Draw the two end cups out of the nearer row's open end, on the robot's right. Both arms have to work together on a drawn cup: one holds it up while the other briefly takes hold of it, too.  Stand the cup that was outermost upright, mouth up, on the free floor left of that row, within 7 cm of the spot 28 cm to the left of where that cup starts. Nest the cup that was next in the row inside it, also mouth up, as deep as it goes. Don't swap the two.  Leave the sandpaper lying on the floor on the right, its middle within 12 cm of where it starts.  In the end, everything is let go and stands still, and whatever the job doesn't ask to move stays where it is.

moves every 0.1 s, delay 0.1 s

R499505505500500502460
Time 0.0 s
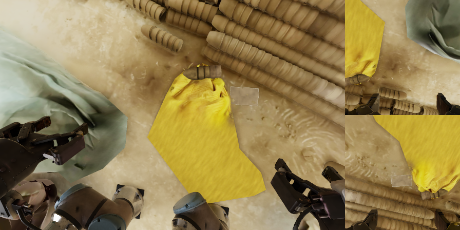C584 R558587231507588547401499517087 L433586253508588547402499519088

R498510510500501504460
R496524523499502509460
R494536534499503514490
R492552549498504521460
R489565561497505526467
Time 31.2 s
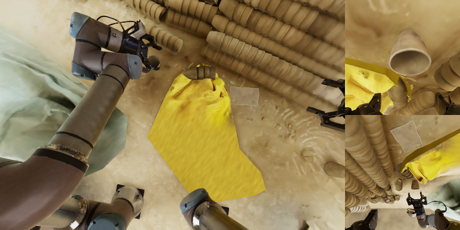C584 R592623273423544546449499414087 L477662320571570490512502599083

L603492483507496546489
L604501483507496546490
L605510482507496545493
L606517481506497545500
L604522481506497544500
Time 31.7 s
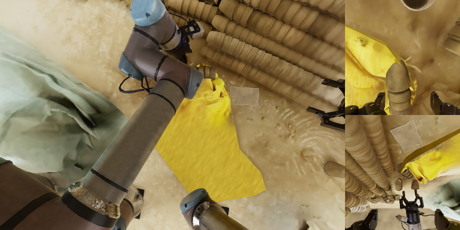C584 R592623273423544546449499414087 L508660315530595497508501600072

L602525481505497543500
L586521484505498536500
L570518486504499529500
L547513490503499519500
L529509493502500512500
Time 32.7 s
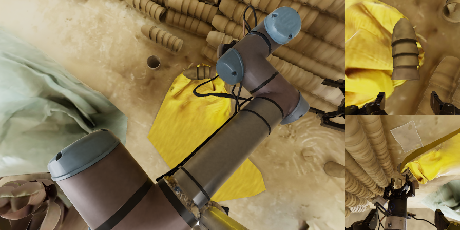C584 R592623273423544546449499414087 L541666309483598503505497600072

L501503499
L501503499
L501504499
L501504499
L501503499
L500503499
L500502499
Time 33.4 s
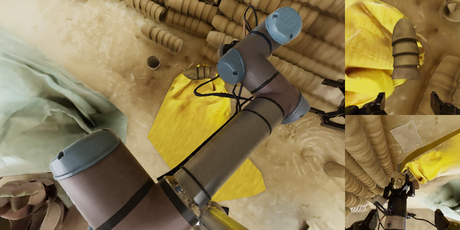C584 R592623273423544546449499414087 L541667309482598503505498600072

L500502499
L500502499
L500502499
L500502499
L500502499
L500502500
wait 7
L497502500
L495506500
L488514501
L482521501
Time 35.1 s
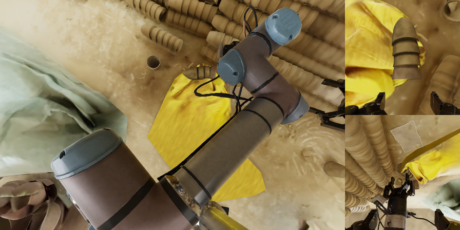C584 R592623273423544546449499414087 L541668309482598503505498600072

L480527502
L479531502
L482530501
L486529501
L490525500
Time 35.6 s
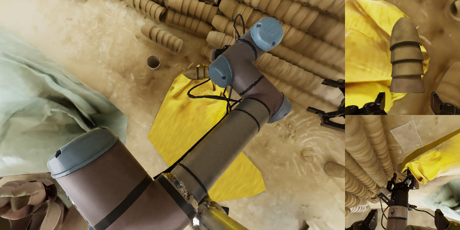C584 R592623273423544546449499414087 L536676309482598503505498600072

L493521500
L495517500
L497512500
L498508500500500500472
L498505500500500500472
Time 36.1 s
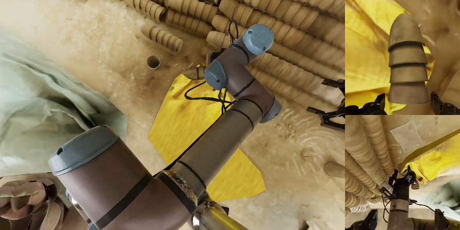C584 R592623273423544546449499414087 L534682309482598503505498600072

L498503500500500500472
L498502500
L499502500500500500479
L499501499500500500480
L499501499500500500480
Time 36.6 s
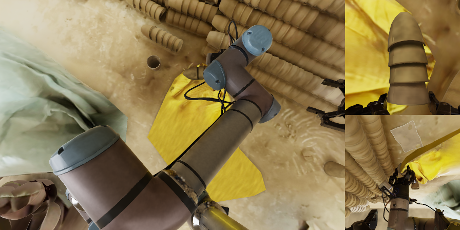C584 R592623273423544546449499414087 L534682309482598503505498600064

L499501499500500500480
hold
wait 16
L500500499500500499490
L501500499
L505498498500503496490
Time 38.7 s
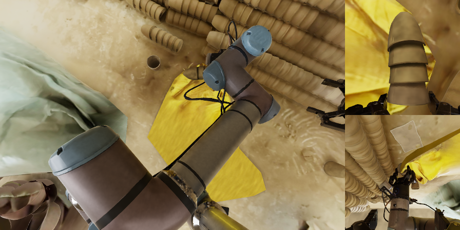C584 R592623273423544546449499414087 L534682309483598504505497600064

L509496498500504493490
L514492496499507486490
L519488495499509480490
L523481494499509474490
L525475495499508469490
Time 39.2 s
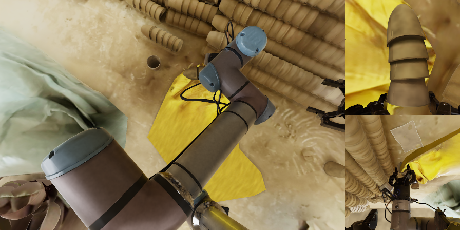C584 R592623273423544546449499414087 L536682308492600504510497599064

L525465496498503464490
L523457497497499461490
L515446498496496458490
L507437500494493456490
L490434502493496454490
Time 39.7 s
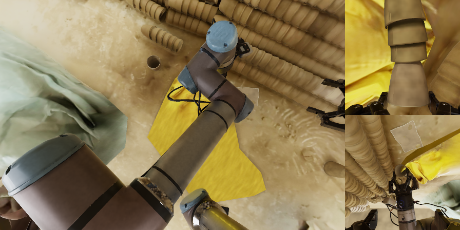C584 R592623273423544546449499414087 L543673307529596501511496599064

L476433504492499453490
L457441507491504454490
L442448509492509454490
L427459512493511459490
L416470514494511463490
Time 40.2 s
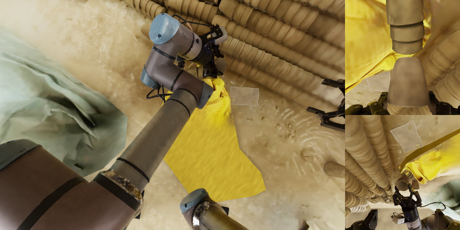C584 R592623273423544546449499414087 L535655309569572492510501599064

L407482516495510468490
L401488517495509472490
L398493518496508474490
L396494519496508476490
L397497520496507478490
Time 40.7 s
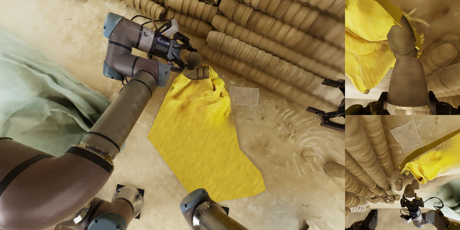C584 R592623273423544546449499414087 L507651313587545480522502598064

L398498519497506480490
L405500518498504485490
L410502517498502489490
L425503513499501493490
L441503510499500496490
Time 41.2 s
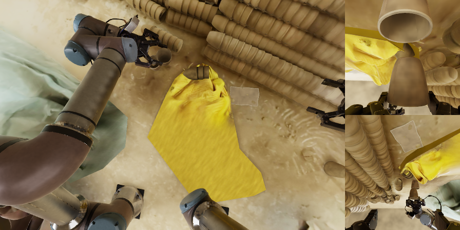C584 R592623273423544546449499414087 L478651319592529473528500596064

L461502506
L477501504
L488500502
L494499502
L498499501
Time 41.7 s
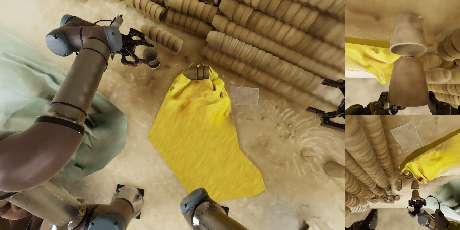C584 R592623273423544546449499414087 L466652321593526473528500596064

hold
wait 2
L500502501500501499490
L499506501499501498490
L499515500499502497490
L499524500498502495490
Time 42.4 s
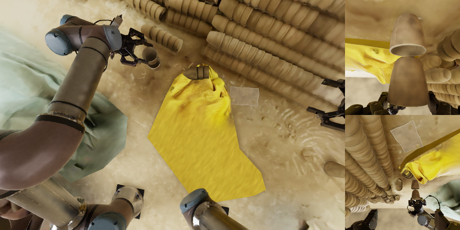C584 R592623273423544546449499414087 L466653321593525472529500596064

L499532500498502496490
L499537500499501496490
L499535501
L500532501
L500524501
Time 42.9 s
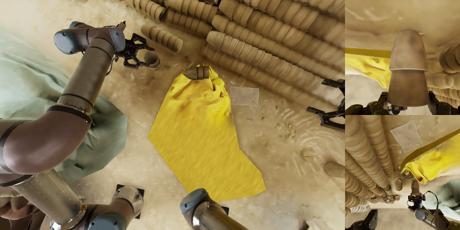C584 R592623273423544546449499414087 L466662321593521470530500595064

L500518501
L500511500500500500519
L500507500500500500519
L500504500499500500519
L500502500499500500519
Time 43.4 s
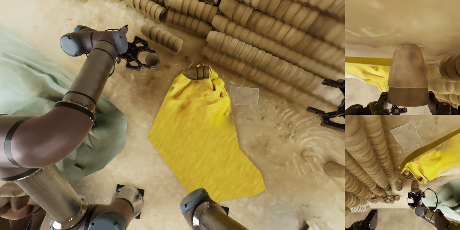C584 R592623273423544546449499414087 L466667321593521470530500595064

L500501500499500500519
L500500500500500500505
hold
hold
hold
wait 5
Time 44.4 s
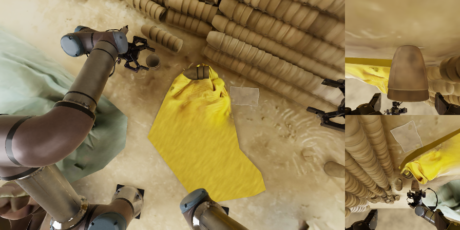C584 R592623273423544546449499414087 L466667321593521470530500595083

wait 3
L497496501
L493493502500499501500
L484485505501497503500
L476478509501496505500
L469472511502494506500
L465469512501494506500
L468472510501494505500
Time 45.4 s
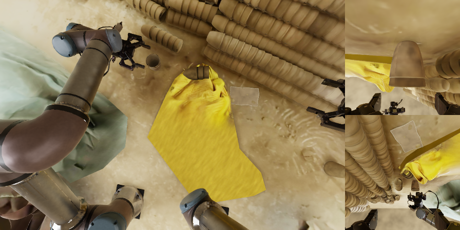C584 R592623273423544546449499414087 L460662323593524473527500596083

L473477509501495504500
L482484506501497503500
L489490504501498502500
L494494503
L497497502
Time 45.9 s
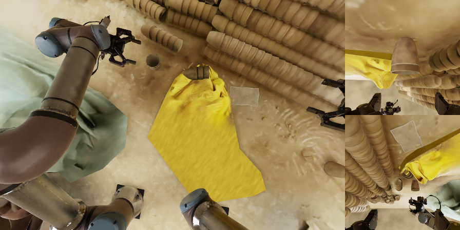C584 R592623273423544546449499414087 L453656325593528478523501597083

L499499501
hold
hold
hold
hold
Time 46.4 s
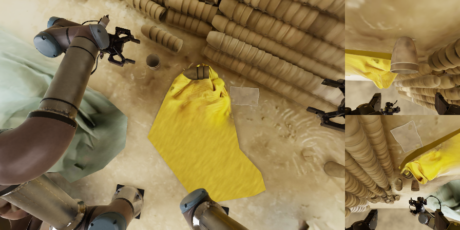C584 R592623273423544546449499414087 L453656326593529478523500597083

hold
hold
hold
hold
hold
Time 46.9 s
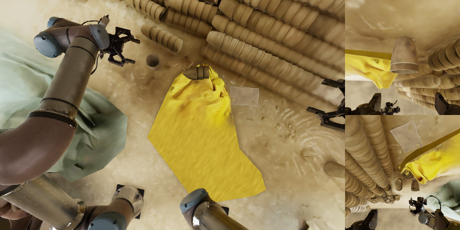C584 R592623273423544546449499414087 L453656326593529478523500597083

hold
hold
hold
hold
hold
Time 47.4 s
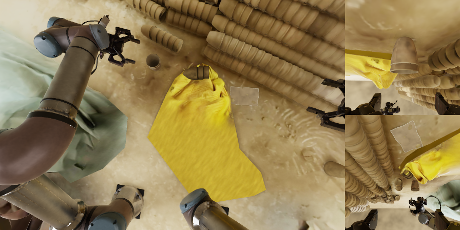C584 R592623273423544546449499414087 L453656326593529478523500597083

done
